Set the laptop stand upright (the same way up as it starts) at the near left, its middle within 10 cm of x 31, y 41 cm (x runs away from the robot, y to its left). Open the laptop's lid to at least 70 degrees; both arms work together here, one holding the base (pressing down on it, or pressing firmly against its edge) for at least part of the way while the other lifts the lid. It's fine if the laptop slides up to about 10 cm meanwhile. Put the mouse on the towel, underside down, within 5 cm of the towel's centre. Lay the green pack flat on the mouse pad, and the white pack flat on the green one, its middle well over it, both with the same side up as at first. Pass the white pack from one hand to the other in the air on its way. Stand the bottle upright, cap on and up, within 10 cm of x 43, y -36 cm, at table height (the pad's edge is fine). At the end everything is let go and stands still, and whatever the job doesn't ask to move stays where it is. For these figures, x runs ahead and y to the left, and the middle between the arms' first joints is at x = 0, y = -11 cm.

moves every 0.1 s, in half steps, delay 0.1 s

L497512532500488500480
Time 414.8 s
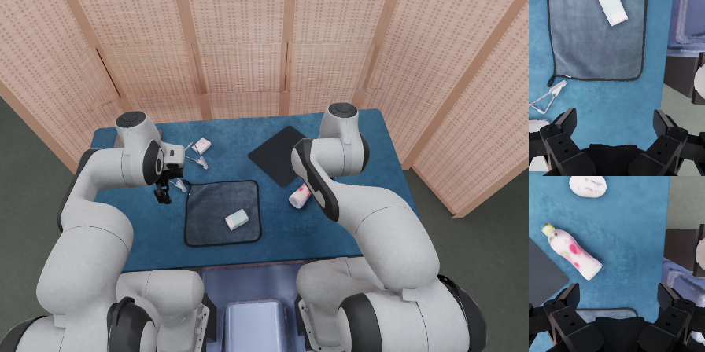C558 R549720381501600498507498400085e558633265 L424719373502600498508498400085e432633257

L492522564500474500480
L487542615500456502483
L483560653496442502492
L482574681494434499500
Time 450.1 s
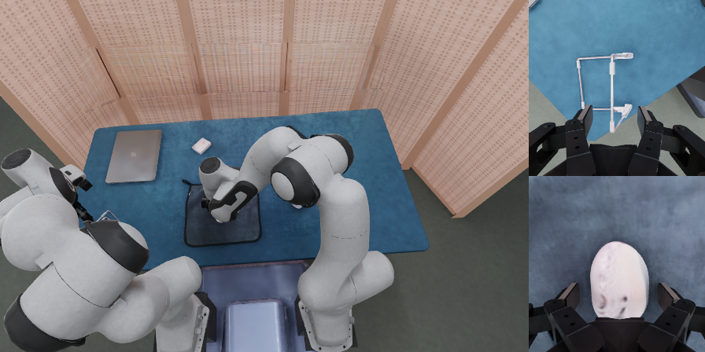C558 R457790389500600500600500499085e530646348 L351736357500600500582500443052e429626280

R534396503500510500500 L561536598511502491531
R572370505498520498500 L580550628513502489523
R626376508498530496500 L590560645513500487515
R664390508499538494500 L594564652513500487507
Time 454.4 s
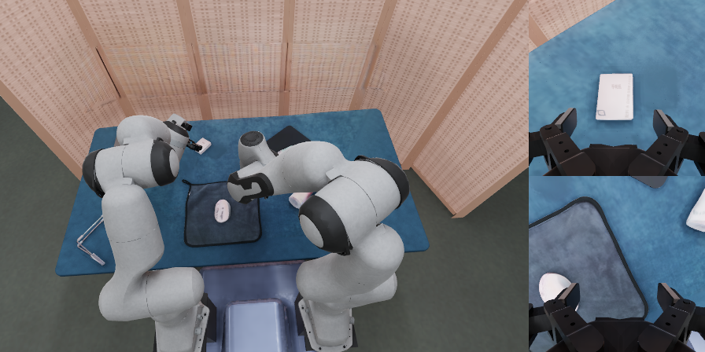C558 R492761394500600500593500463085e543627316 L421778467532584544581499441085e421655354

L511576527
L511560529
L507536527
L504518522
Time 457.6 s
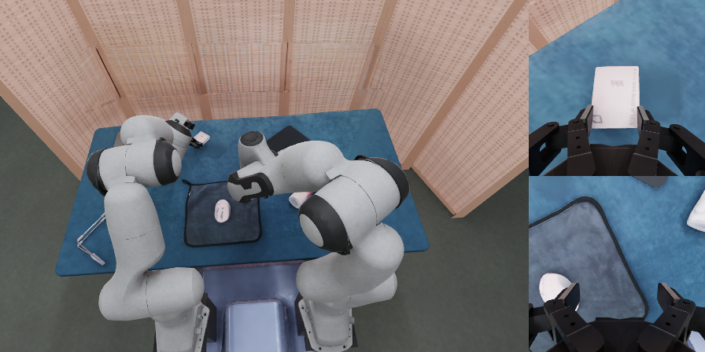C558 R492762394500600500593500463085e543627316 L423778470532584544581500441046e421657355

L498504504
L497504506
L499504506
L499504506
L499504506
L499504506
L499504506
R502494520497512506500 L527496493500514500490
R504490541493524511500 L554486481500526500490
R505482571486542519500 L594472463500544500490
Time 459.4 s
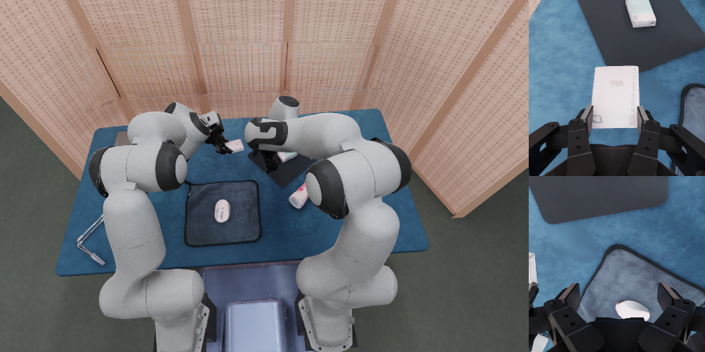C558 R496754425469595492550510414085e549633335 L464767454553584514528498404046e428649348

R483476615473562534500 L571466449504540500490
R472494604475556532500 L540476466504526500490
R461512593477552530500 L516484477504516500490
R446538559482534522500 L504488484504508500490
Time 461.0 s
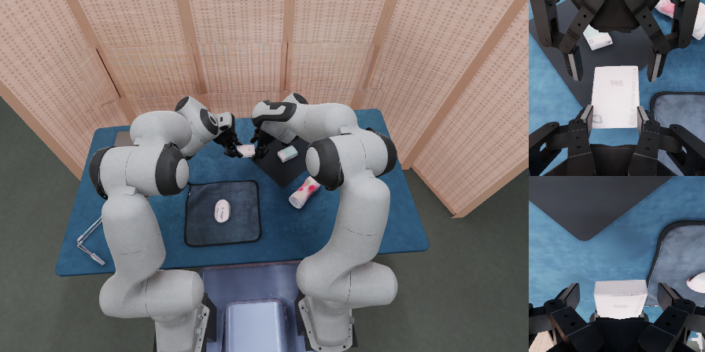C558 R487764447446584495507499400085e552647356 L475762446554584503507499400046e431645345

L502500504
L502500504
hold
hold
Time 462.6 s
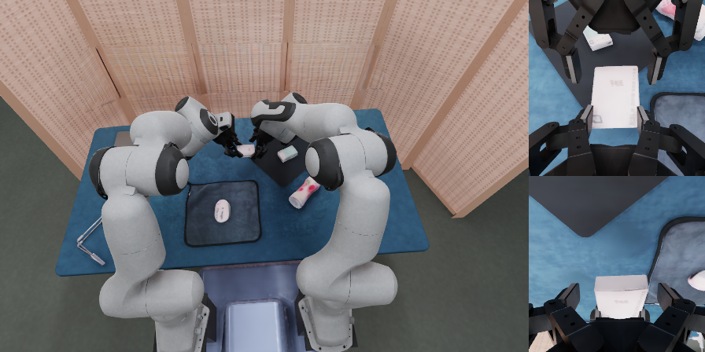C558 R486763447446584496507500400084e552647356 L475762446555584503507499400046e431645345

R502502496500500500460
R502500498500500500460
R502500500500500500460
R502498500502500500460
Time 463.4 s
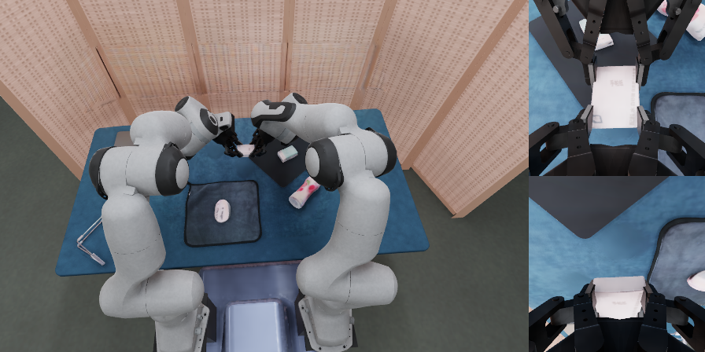C558 R486763447446584496507499400045e552647355 L476762446555584503507499400046e431645345

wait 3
R498500500 L498500502500500500539
R498500500 L498500502500500500539
R498500500 L498500502500500500539
R498500498 L498498500500500500533
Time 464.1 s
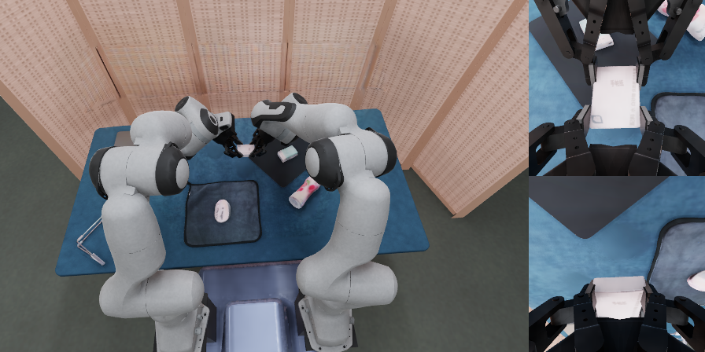C558 R486763447446584496507499400045e552647355 L476762446555584504507500400061e431645345

R527506511500490500490 L482474496500500502524
R556510522500482502490 L464450495500500502516
R600518542500470502490 L427422487500500504508
R632526563500462504490 L392398475497500508500
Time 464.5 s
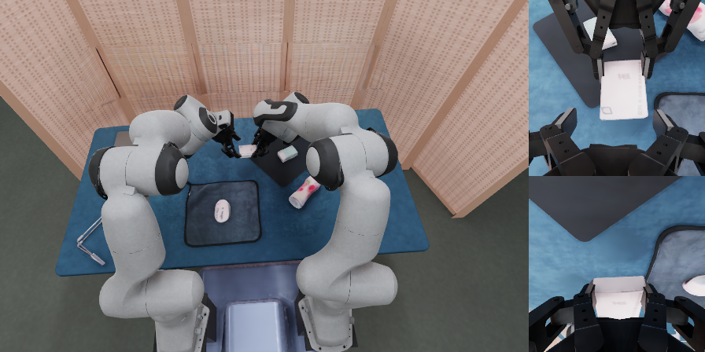C558 R490763447447584493513500401045e553648356 L474760448555583505508501400085e430645344

R649534579497456506490 L357406460496502516500
R652542585497454508490 L336424448496502520500
R646552589497454510490 L331450437494502523500
R638558590497454510490 L332470427492502525500
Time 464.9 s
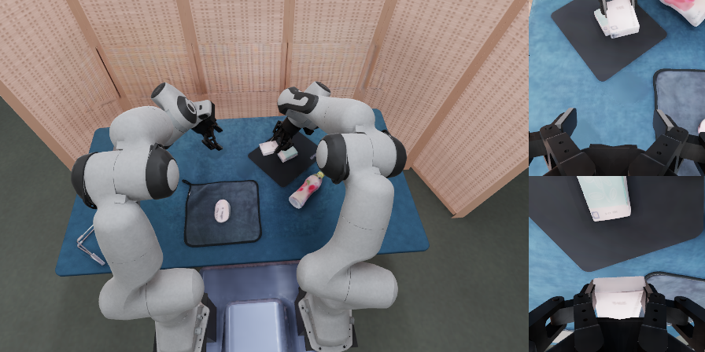C558 R514765454449584481534500406045e561655362 L453747448550586506509502400085e426640338

R605572579497464508490 L336480426491502527500
R574582565499472506490 L338482426493504527500
R536584548500484504490 L350482429493504525500
R509578533500490504490 L360480432494504523500
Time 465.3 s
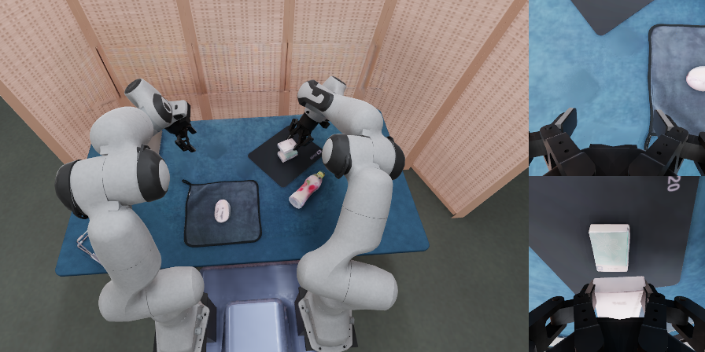C558 R531773462451583472550500413045e567669371 L427745443538592505509502400085e422637333

R498560524498494502490 L392482437494504520500
R496542518 L417484444494504516500
R496526516 L456488452495504510500
R498514516 L482490458495506506500
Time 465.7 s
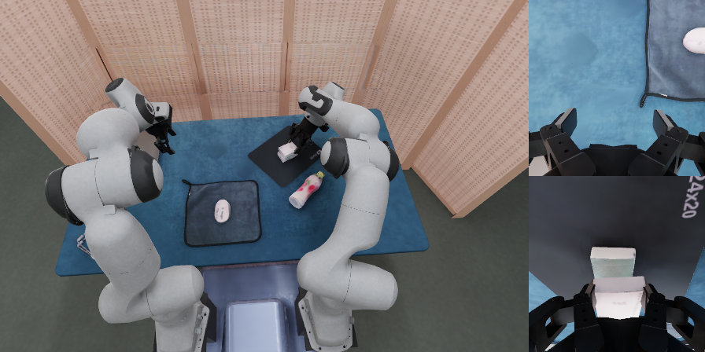C558 R532782464450582470552500415045e567677375 L409743439530595505510502400085e420636330

R501510514 L496492461494506503500
R501510512 L500492464494504503500
R501512510 L500492464494504503500
R501514508 L499492466496504504500
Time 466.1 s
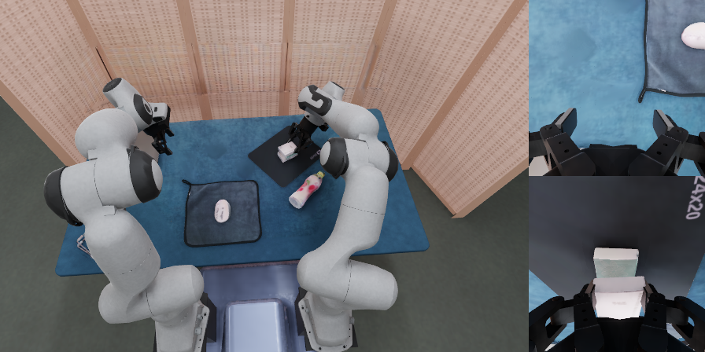C558 R532781465451582470552501415045e567678375 L408744438529595504509502400085e420635330

R501514508 L499492470
R501510506 L500492478
R502506504 L499494486
R500500502 L499498494
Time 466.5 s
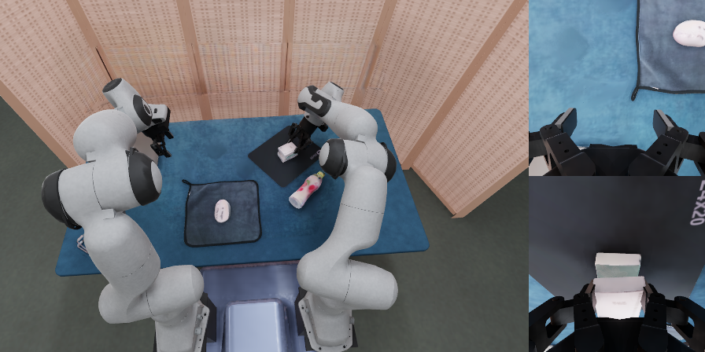C558 R532783465451582469553500415045e567680376 L408742435528596502507500400085e420634328

hold
R500494500 L500504504
R500496498 L501504506
L501504506
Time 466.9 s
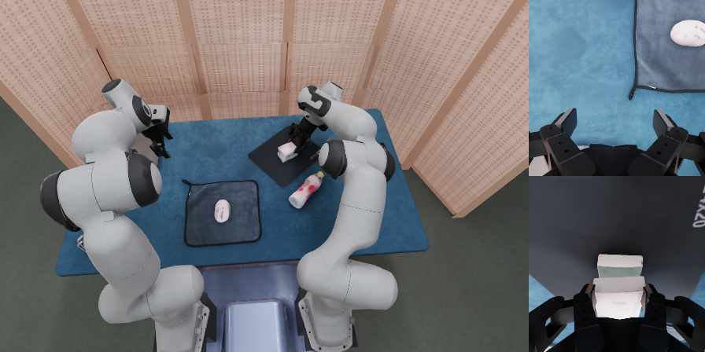C558 R532783466451582470553500415045e567681376 L408742433528596502507500400085e421634327

R500498496 L499504506
R500498496 L499504506
R500498496 L497504506
R500498496 L497504506
R500498496 L499504506
R500498496 L499502506
R500498496 L499502506
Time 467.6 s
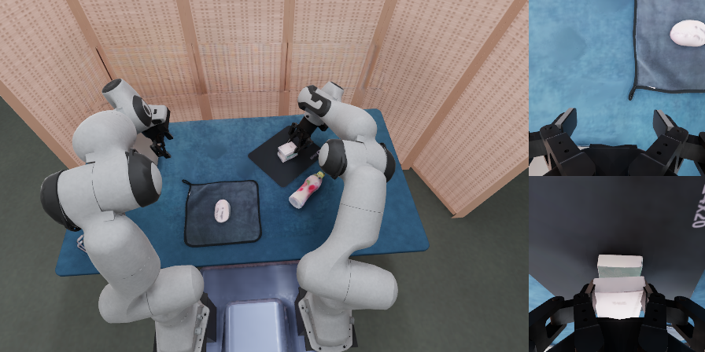C558 R532783466451582470553500415045e567681376 L408742433528596502507500400085e421634327

R500498496 L499500506
R500498496 L499500506
L499498508
L499498508
L499500506
hold
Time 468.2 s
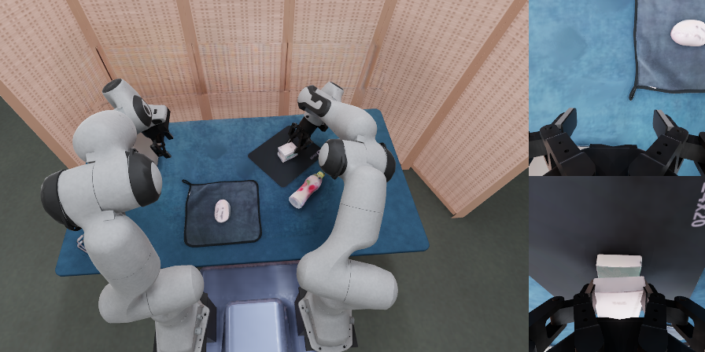C558 R532783466451582469553500415045e567681376 L408742434528596502507500400085e421634327

hold
hold
hold
hold
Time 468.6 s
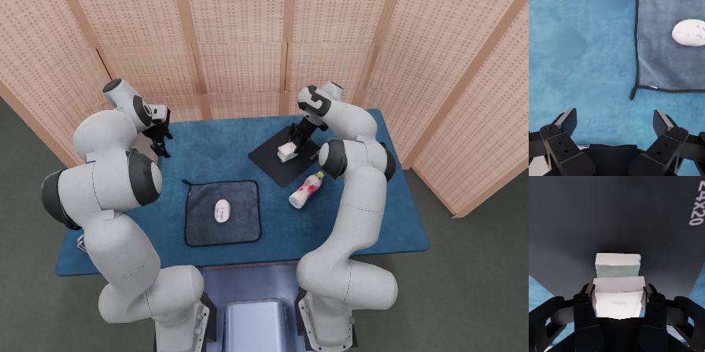C558 R532783465451582469553500415045e567680376 L408743434528596502507500400085e421634327

hold
R498508502
R496514502
R496512502502500500540
R496512504502502500540
R497510506502502500540
R497508508504502500533
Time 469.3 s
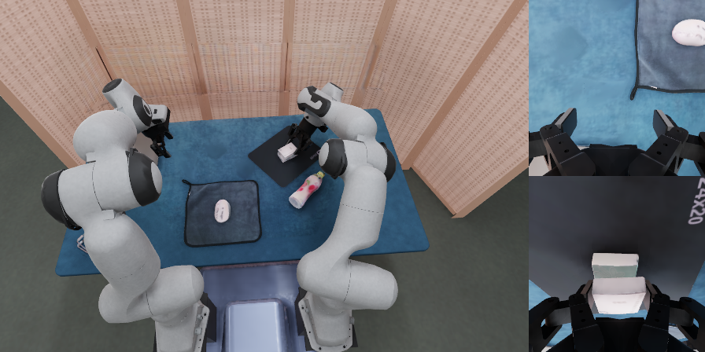C558 R532784464451581468553499415056e567680376 L408743434528596502507500400085e421634327

R499506510504502500525
R499506510504502500516
R497504508502500500507
R497504506
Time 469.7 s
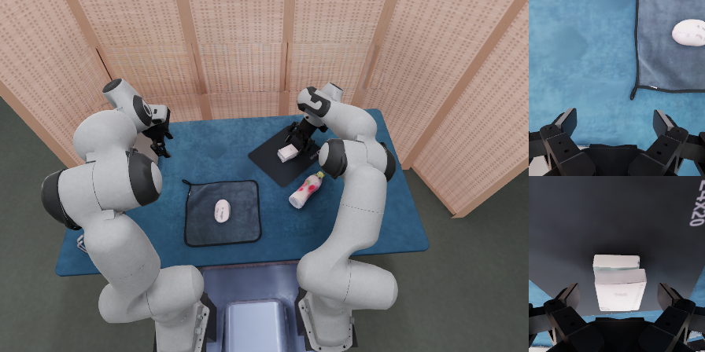C558 R532784465451582469553499415085e567680376 L408743434528596502507500400085e421634327

R498504504
R498504504
R498504504
R498504504
R498504504
R500504504
R500504504
R500502504
R500502504
hold
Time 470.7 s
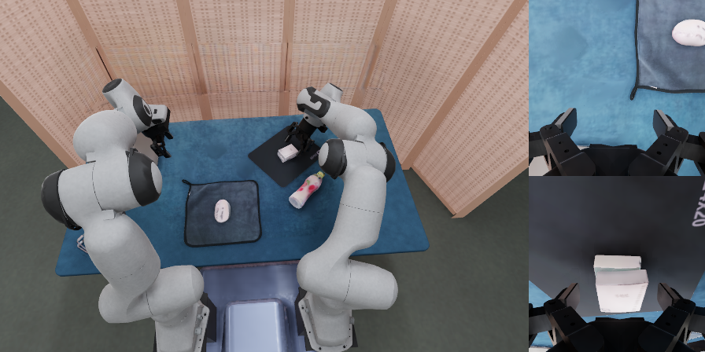C558 R531785465451582469553500415085e567680376 L408743434528596502507500400085e421634327

hold
hold
hold
hold
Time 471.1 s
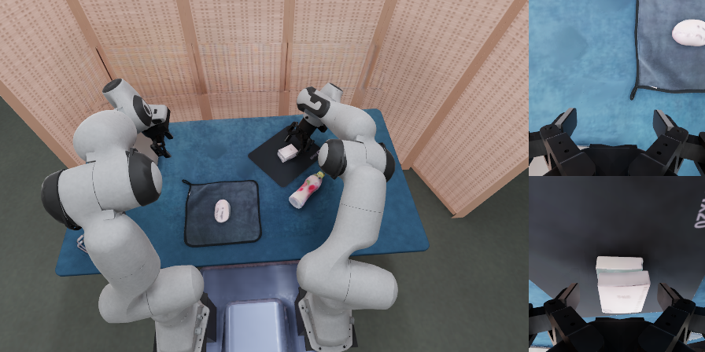C558 R531785466451582470553500415085e567681376 L408743434528596502507500400085e421634327

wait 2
R510466503
R519432508
R534404465500492500500
R548384416498486500500
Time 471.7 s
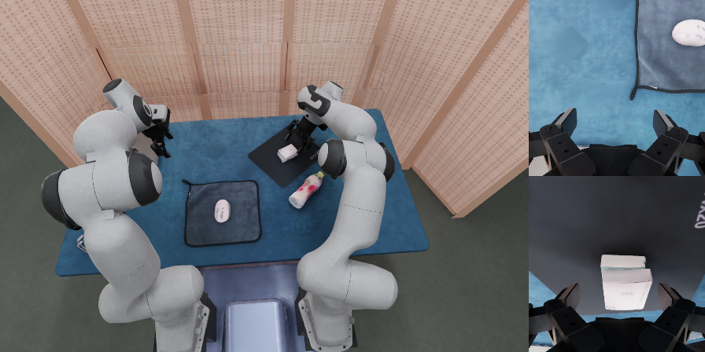C558 R532780468451582471553501415085e567678375 L408743434528596502507500400085e421634327

R554400357498478498500
R555422308498474498500
R550458274496470496500
R546488259499470494500
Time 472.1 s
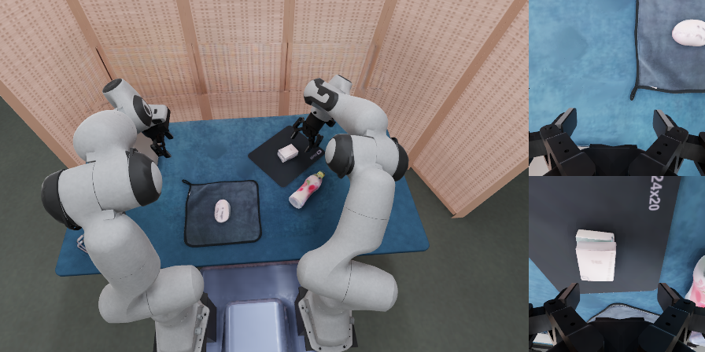C558 R539770455454582467561502421085e569666368 L408743434528596502507500400085e421634327

R541514269501472494500
R537526281503472494500
R532524318503478494500
R526516354505484494500
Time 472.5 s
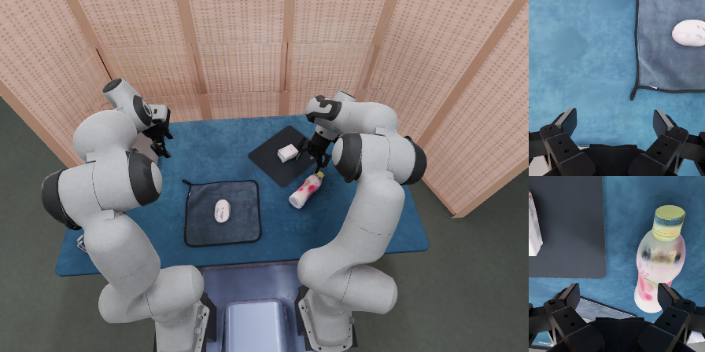C558 R544772428460582459572500430085e569650357 L408743434528596502507500400085e421634327

R518504401505490494500
R514496435504494496500
R510492457504496496500
R509492469
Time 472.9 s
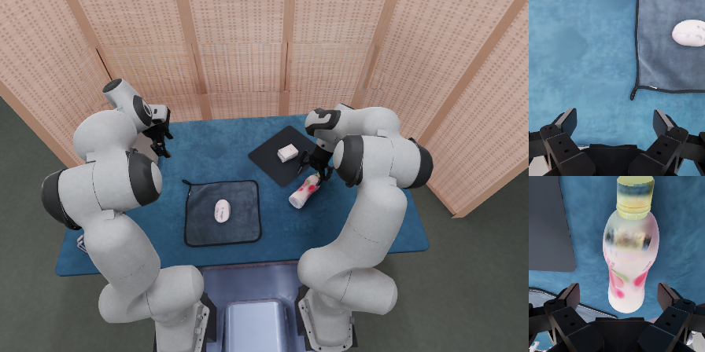C558 R546774417463583458575500434085e568645351 L408743434528596502507500400085e421634327

R509494473
R509494473
R508496475
R506496478
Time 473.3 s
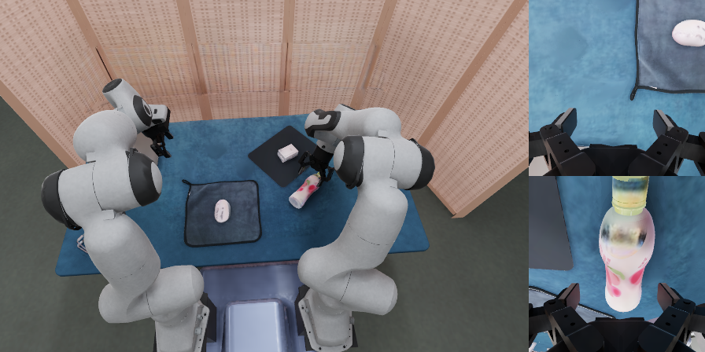C558 R546773415464584459576500435085e568643349 L408743434528596502507500400085e421634327

R503498486
R499500494
hold
R498502504
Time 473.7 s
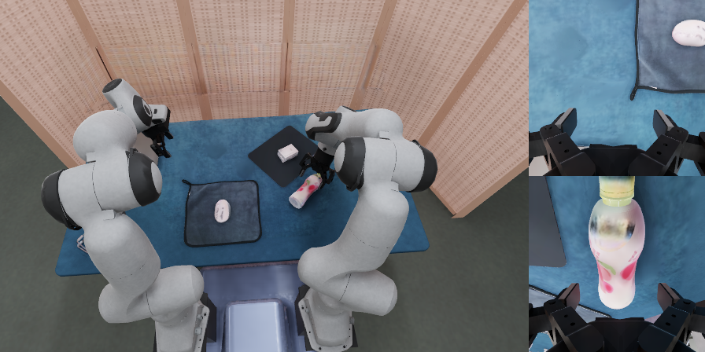C558 R547773412465584459576500435085e568641347 L408743434528596502507500400085e421634327

R500502504
R500502504
R500502504
R500502504
R500502504
R500502504
R500502504
R496526504
R492552503
R486572497
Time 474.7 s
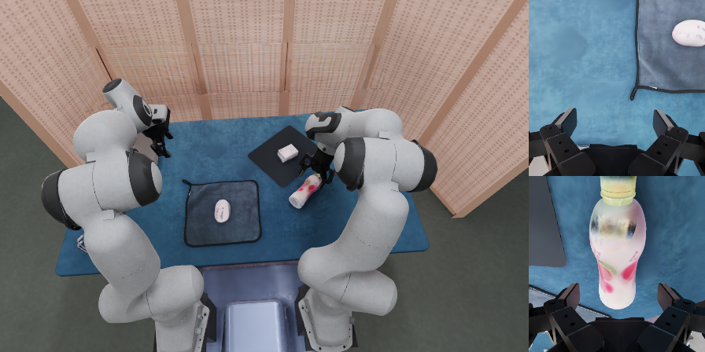C558 R547774413465584459576500435085e568642348 L408743434528596502507500400085e421634327

R483586488
R483576486
R485558487
R491534493
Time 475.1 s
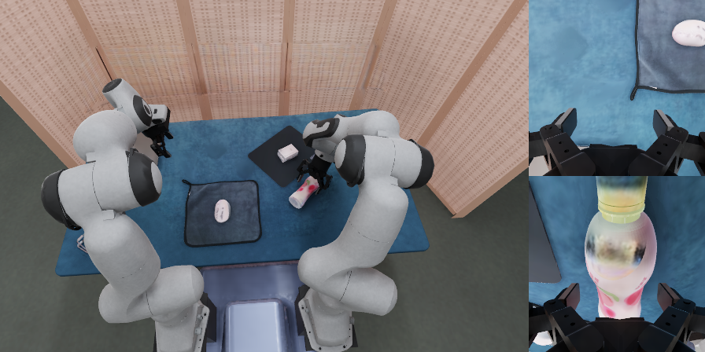C558 R545784412464584459575500434085e569646352 L408743434528596502507500400085e421634327

R496516498
R498508498500498498460
R498506498500498498460
R498506498500498498460
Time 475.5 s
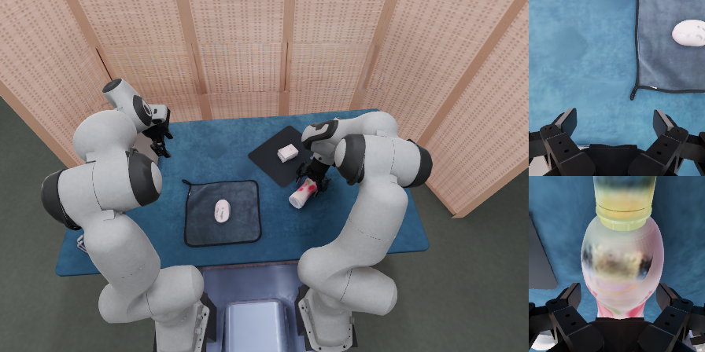C558 R544786411464584459575500434078e570647354 L408743434528596502507500400085e421634327

R498506498500500498460
R500506498500500500460
R500506498500500500460
R500506498500500500460
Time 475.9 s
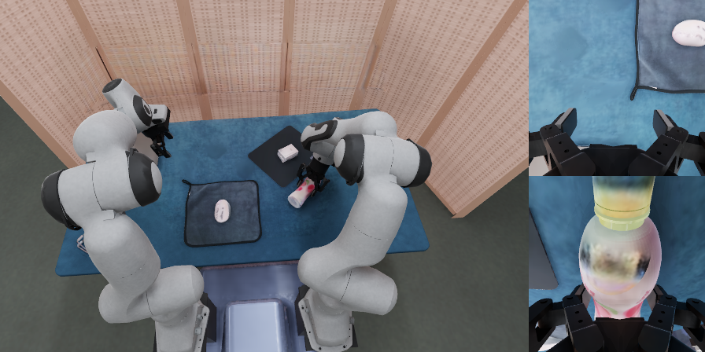C558 R544786411464584459576500435060e569647354 L408743434528596502507500400085e421634327

R500506498500500500460
R500488498
R500470498
R500444498
R500418496
R501422494
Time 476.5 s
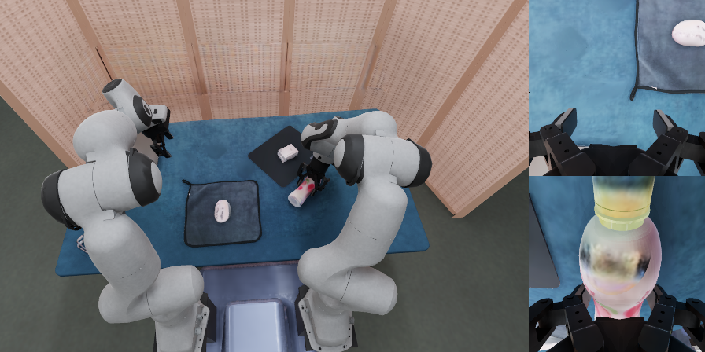C558 R544785412465584459576500435060e569646353 L408743434528596502507500400085e421634327

R497438492
R495458487
R492474483494504503490
R492482483494504503490
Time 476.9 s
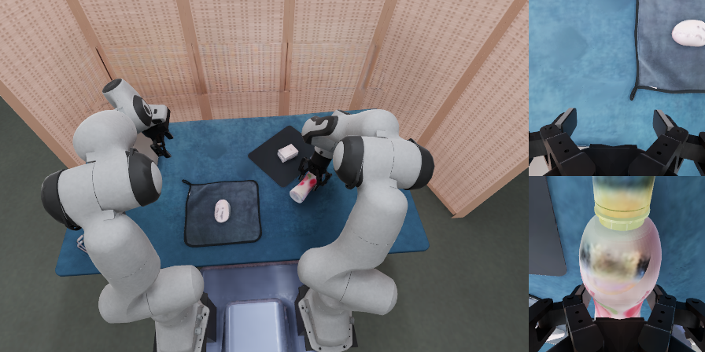C558 R545778413466585460577501436060e568643349 L408743434528596502507500400085e421634327

R492482483494504503490
R493484489
R497486494
R498490496
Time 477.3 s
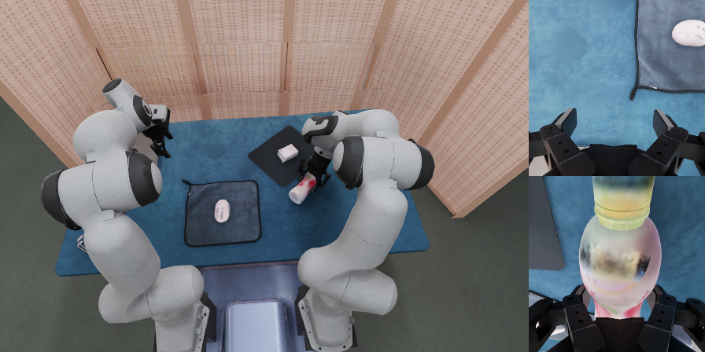C558 R544777411464584458576500435060e567643349 L408743434528596502507500400085e421634327

R500494498
hold
hold
hold
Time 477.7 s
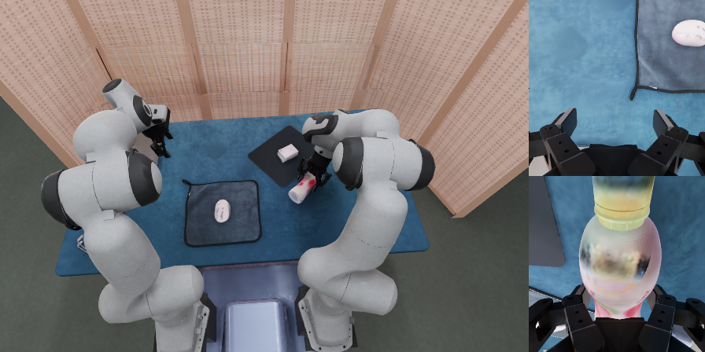C558 R544776411464584459576500435060e567642348 L408743434528596502507500400085e421634327

hold
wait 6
R500498502509502487490
R502494500516506475490
R506486499530512457490
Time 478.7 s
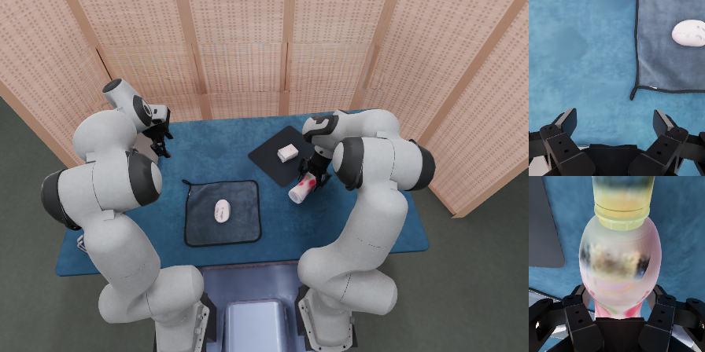C558 R544776411465584460574499433060e566641347 L408743434528596502507500400085e421634327

R509476493540514440490
R509466489547516430490
R508460483549516426490
R510456483551518429490
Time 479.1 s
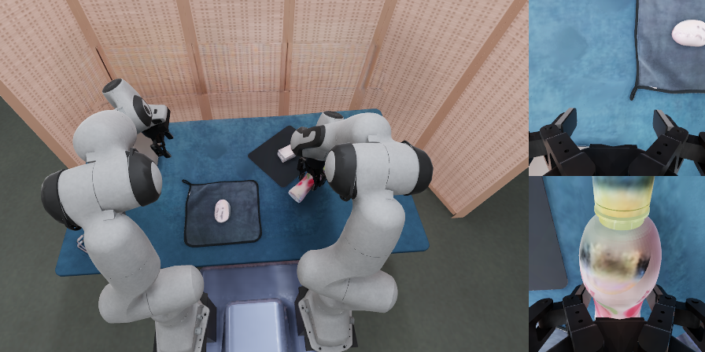C558 R545775412487596476567491426060e560635339 L408743434528596502507500400085e421634327

R514458483553518431490
R513460487553518433490
R513462489553518435490
R509464495555518435490
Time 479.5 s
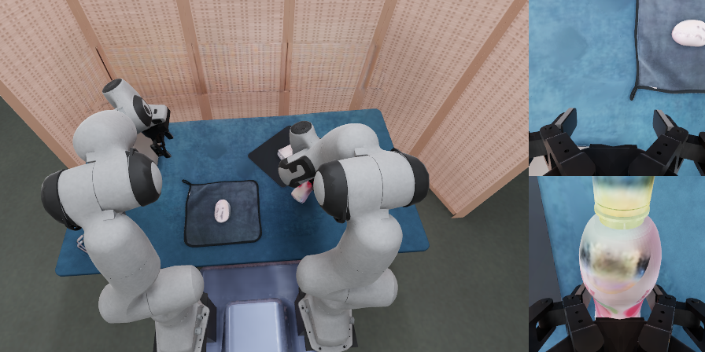C558 R547770410524597499555485418060e553630327 L408743434528596502507500400085e421634327

R506466497555518435490
R506466497553520433490
R504468500553520433490
R500486504548516436490
